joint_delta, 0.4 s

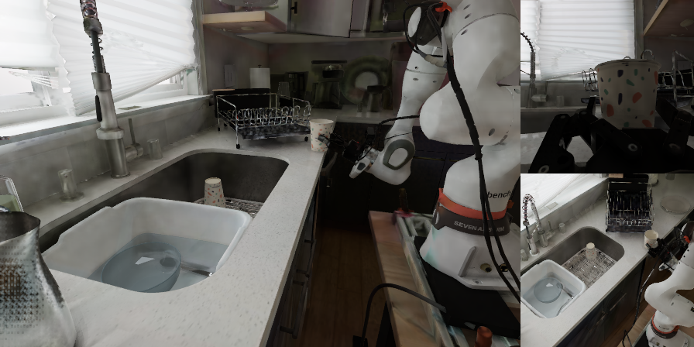R joints -89 40 10 -133 104 72 7, 347 -422 63, 91 -6 41, -5 -100 -2, 84. Camera 296 625 305, 25 -90 -37, -96 -26 0

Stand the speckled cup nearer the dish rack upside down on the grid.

R507510502518496504500495
